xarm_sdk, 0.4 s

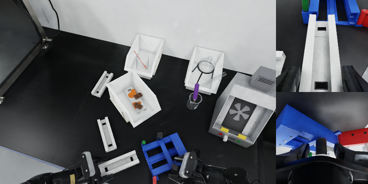R 333 -104 69, 6 71 -70, -100 10 1, 48. L 259 138 55, 54 -66 -52, -77 -64 0, 47. Camera 171 -8 790, 51 16 -84, 30 -95 1
right.set_servo_cartesian([333.5, -104.1, 68.6, 179.3, 45.7, -96.1])
right.set_gripper_position(412)
left.set_servo_cartesian([259.1, 137.7, 55.2, 179.6, -58.3, -50.1])
left.set_gripper_position(408)

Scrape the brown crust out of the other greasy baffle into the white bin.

right.set_servo_cartesian([334.5, -102.8, 66.7, 180.2, 45.1, -95.3])
right.set_gripper_position(379)
left.set_servo_cartesian([259.0, 137.7, 55.1, 179.6, -58.3, -50.1])
left.set_gripper_position(32)
